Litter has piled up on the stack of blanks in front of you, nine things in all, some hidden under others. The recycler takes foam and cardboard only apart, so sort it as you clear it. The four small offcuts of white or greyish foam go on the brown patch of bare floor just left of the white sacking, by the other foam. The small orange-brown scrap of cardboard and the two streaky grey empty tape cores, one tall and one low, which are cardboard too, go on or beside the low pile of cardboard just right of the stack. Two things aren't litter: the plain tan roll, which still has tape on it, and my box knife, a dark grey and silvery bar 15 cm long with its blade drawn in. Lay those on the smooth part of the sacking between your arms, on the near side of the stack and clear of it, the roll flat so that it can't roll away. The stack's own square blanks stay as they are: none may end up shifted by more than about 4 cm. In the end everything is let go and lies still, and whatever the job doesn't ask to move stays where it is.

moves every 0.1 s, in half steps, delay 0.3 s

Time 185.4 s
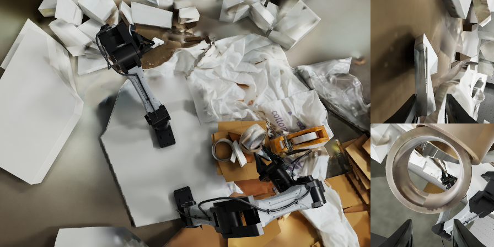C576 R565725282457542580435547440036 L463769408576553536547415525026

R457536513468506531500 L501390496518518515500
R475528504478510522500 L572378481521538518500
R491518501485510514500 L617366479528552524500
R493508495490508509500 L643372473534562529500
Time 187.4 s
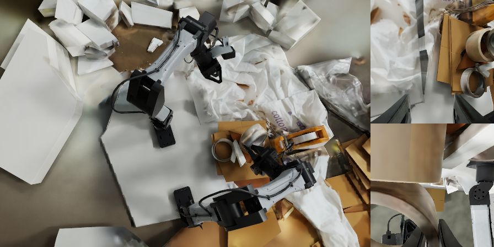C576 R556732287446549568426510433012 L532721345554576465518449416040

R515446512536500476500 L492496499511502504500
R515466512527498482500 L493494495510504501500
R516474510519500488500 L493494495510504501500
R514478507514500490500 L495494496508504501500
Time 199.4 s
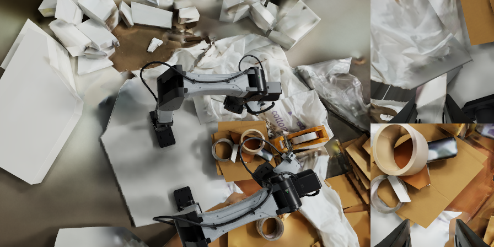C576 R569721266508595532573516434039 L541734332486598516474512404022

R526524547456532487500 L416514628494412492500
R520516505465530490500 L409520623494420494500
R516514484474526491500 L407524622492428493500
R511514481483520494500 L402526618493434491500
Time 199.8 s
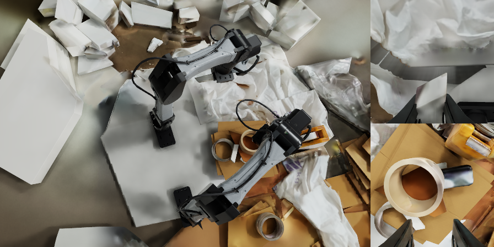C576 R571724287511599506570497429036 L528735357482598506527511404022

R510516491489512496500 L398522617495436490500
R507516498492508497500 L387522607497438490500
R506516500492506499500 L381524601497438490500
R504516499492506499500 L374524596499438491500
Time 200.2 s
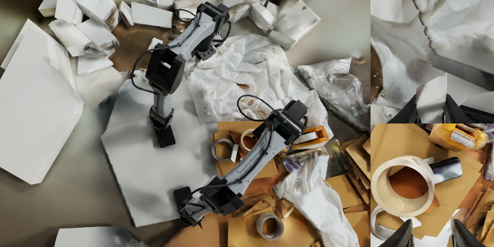C576 R572724286514599494563487423036 L509738377482598495566508425022

R506516502494504500500 L369526597499438489500
R504516501494504500500 L367528598501436490500
R501512503 L364530601503436491500
R500506500 L364530595505436491500
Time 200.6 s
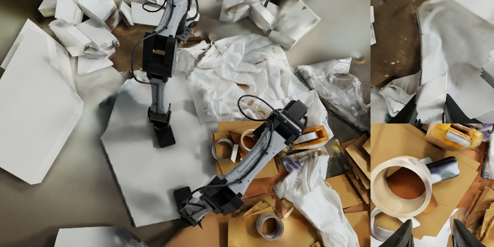C576 R573724285514599492561485422036 L487742394487598488589506454022

L362532592507436492500
L393546558496442492500
L423564528489450490500
L467584497482466490500
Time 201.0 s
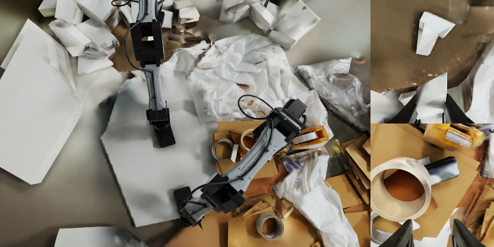C576 R573726286514598490560483422036 L462746411494599487599505489022

L494594485482476490500
L505594487488486492500
L504598489493490491500
L501590496496494492500
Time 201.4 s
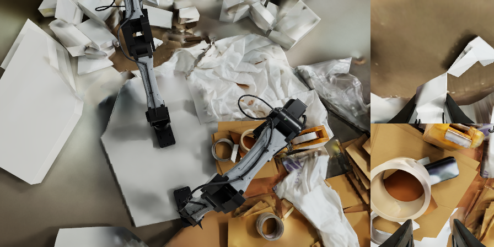C576 R573726286515598490560483422036 L450756415499598479599503512022

L499576502500496494500
L495554507502496494500
L496536505502496494500
L497528501499496496500
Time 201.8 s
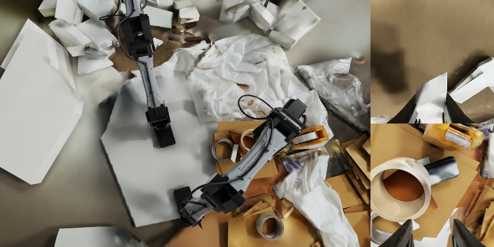C576 R573726286515598490560483422036 L450768415500598479599503515022

L497524497499496496500
L498524493498496495500
L499524491496496494500
L499522491496496494500
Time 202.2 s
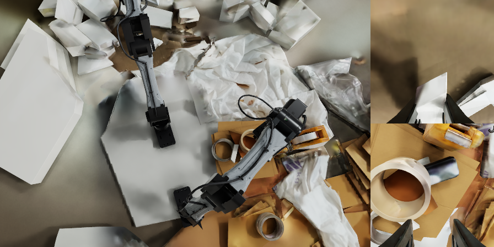C576 R573726286515598490560483422036 L449771418500598482599503515022

L498522493498496495500
L498520493498496495500
L498514493
L499506497
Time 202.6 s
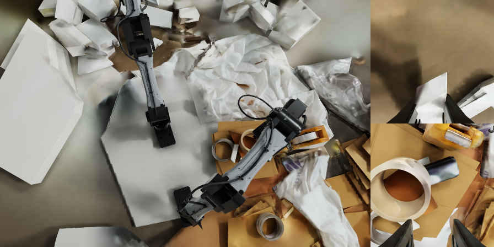C576 R573726286515598490560483422036 L450772417500598482599502516022

hold
hold
hold
hold
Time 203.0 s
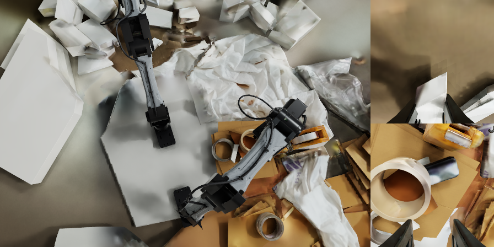C576 R573726286515598490560483422036 L449774416503598480598501517022

R492530493494500506500 L500500500500502500516
R484558486487500513500 L500500500500502500516
R484576484487500514500 L500500500500502500509
R493576491492500510500
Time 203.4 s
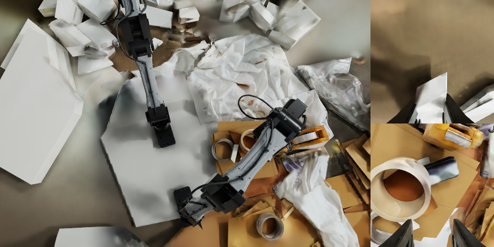C576 R573726285514598489560483422036 L449774416503598481598501518025

R500568494496500505500 L493470525509500503500
R504562495 L489440551518500504500
R507550498502500501500 L502402537516504503500
R509542499 L522380503508508501500
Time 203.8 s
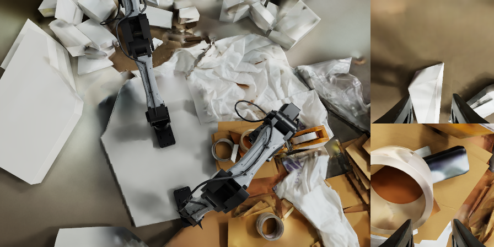C576 R571738283508598483561481423036 L449774417503598481598501518037

R511526504505500498500 L571380448500520494500
R514512507506500496500 L608368421503532491500
R511506504 L641360424518546485500
R506502500 L649370443530552481500
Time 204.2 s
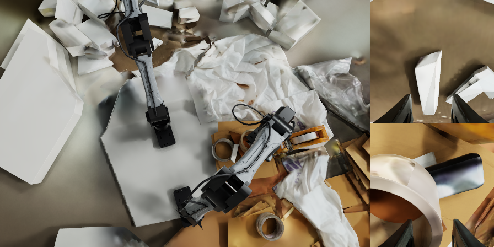C576 R571746284509598483561482423036 L450765417503598480599500517037

R505502498502500501494 L647390449533554478500
R505502498502500501494 L644402446529556476500
R505502498502500501488 L643408429527556476500
R505502498502500501488 L641410417526556473500
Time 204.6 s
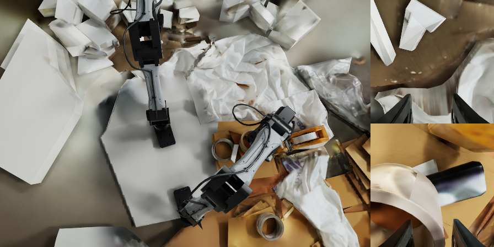C576 R572746285510598485561482423034 L470748405506598483600493495037

R503502499502500501488 L634414400524556472500
R500502500502500501489 L629420390525558471500
R500502500502500501491 L618434384520560467500
R500500500500500500493 L608442383515562463500
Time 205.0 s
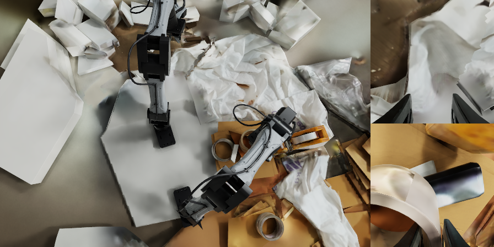C576 R573747284510598485561482423018 L493736394514599491593484466037

R509476510504500495495 L600452370508570458500
R519452519509500493495 L600458352506578453500
R521424524510500491504 L593462342502582450505
R521406524512500489500 L585462341502580450505
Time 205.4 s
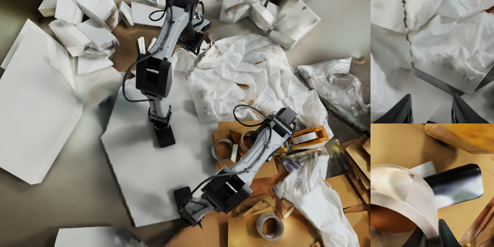C576 R573747284510598485561482423011 L511728375526596491574475438037

R513414513506500494500 L570464370504566453500
R504428506 L559466398502554456500
R497456497497500501500 L539468437502534465500
R491476490494500504500 L526472462503522473500
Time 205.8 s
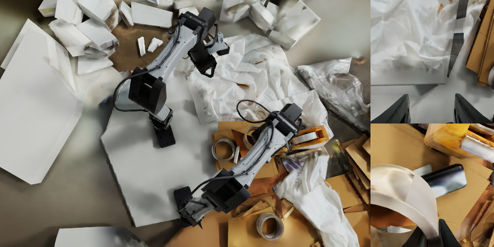C576 R575737286513598488561483423011 L525726352539589477537462416041

R494488494 L516476478503512480500
R499490502 L509478480503510484500
R504488506 L505480480504508489500
R504488506 L503482484506508489500
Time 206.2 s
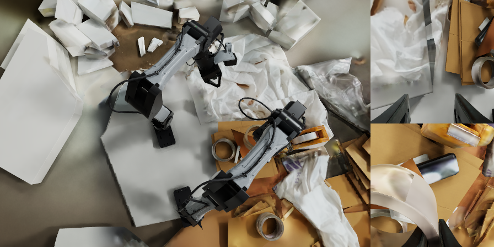C576 R573731284510598486561482423011 L531724344546583469518457411041

R504488506 L503482484505506491500
R504488506 L501482484505506491500
R502490505 L502484488505504493500
R501494503 L501492492502504494500
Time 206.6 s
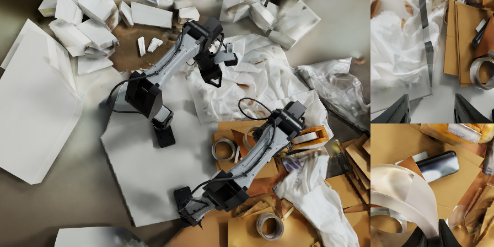C576 R573731284510598485562482423011 L531723344547582468516457411041

R499496502 L501498496
hold
hold
hold
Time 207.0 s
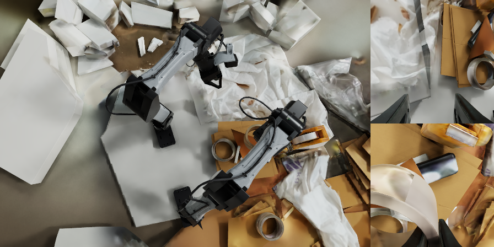C576 R574730285511598486561482423011 L532721342550581469512458410041

hold
R466500482499504502500
R432498464498506506500
R386498444502520505500
R359484443511530498500
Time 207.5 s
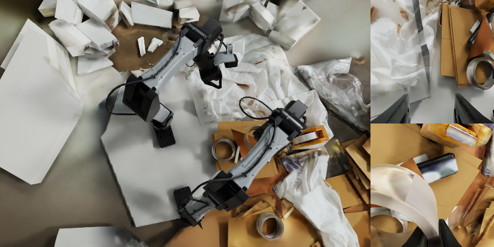C576 R573730284510598486561482423011 L532721342550581469512458410041

R348484445522548493500 L521504471502524505500
R349494446525560494500 L542508440507550511500
R348512443524572498500 L549520407515580518500
R348524443523578502500 L546526397526598524500
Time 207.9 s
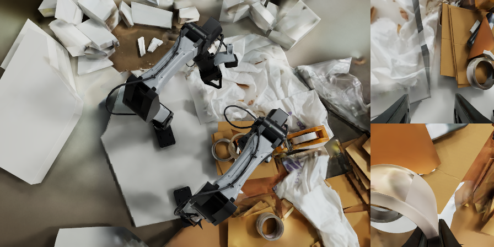C576 R556730275506598483556483419011 L532721341549581468510458410041

R351544440515574505500 L533528397538602519500
R358560440510570508500 L527528410544602513500
R391594429495570507500 L520524422549600504494
R424618419484574505500 L524522430552600497494
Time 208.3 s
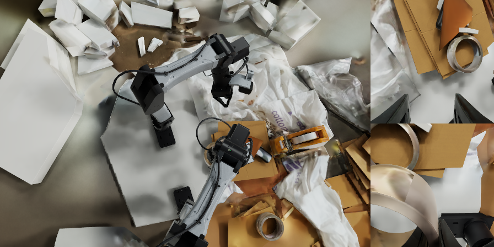C576 R530731266505600493532492406011 L540724322524586454471461412041

R457620434483568500500 L530524432554602491493
R473612457490558499500 L536524432553604487500
R486594478499542497500 L545524431554604485494
R491584484499528497500 L552522429553602482500
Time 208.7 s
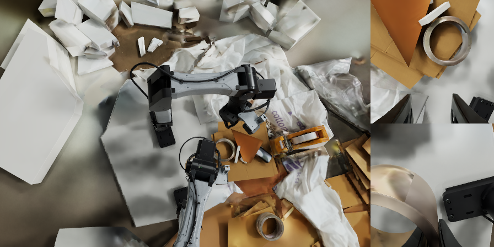C576 R512746255499599490504490401011 L544728303498595467426477437035

R496568492501516498500 L551516450549588481500
R497558497503510499500 L549510475546576482500
R499540502504506499500 L542502506537552483500
R501524504505504498500 L538498524530534487500
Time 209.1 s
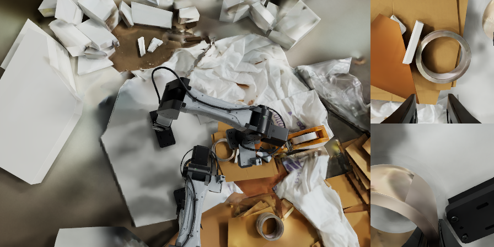C576 R510761253498600490485490402011 L548732286493599492401492486029

R501516498 L531496528522518491500
R499514491 L525496519515510493500
R498514487 L521498512510504495500
R498514487 L520498509508502496500
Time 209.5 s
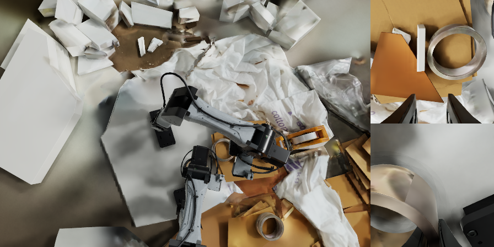C576 R510765256499600495483495402011 L551733283498600508401497513029

R498514487 L519498507508500496500
R498514487 L519498507508500496500
R499510491 L514500507506498496500
R501504496 L509500505
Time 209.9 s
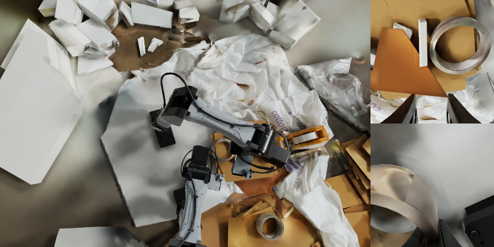C576 R510766256499600495482495402011 L552733284500599510401498516029

L503498503
hold
hold
hold
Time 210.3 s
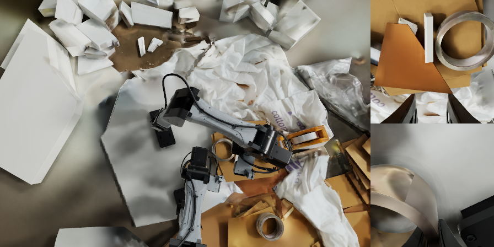C576 R510767255498600494482494402011 L554733285502599513401499517029

hold
L488528504502500507500
L477556511506500515500
L477580511506500515500
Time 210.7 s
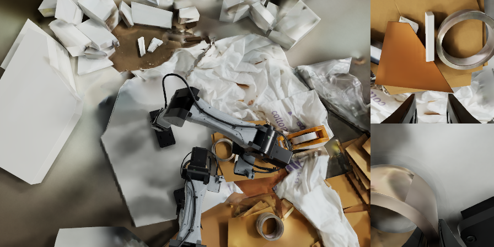C576 R510767255499600494482494402011 L554733285502599513401500517029

L484590509505500510500
L491582507502500507500
L490574511502500505500
L492560512
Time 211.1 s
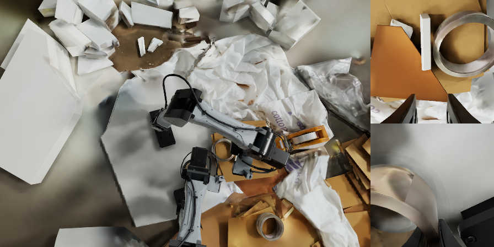C576 R510767255499600494482494402011 L554740285500599514401498517029

L492552512501500504500
L497538509499500502500
L499526510499500502500
L495518509
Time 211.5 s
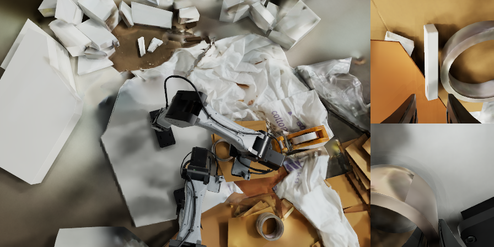C576 R510767255499600494482494402011 L555750285502599514401499517029

L490516509
L488516511502502505500
L488516511
L488516511502502505495
